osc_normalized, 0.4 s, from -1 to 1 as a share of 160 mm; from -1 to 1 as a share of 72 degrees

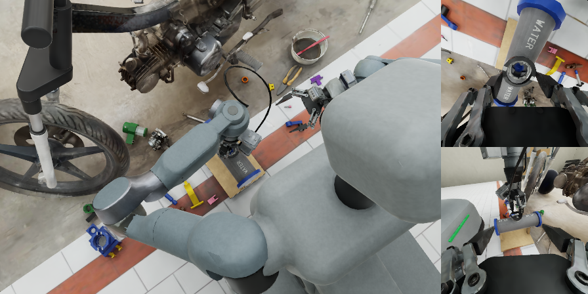R 257 -139 299, 15 93 -35, 99 -17 -2, 101. L 285 43 206, -1 0 -100, -44 90 0, 66. Camera 48 229 1376, 21 -13 -97, -53 -84 0

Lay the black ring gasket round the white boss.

[0.000, 0.000, 0.000, 0.000, 0.000, 0.000, -1.00, 0.006, 0.011, -0.023, 0.005, -0.008, -0.002, 0.49]
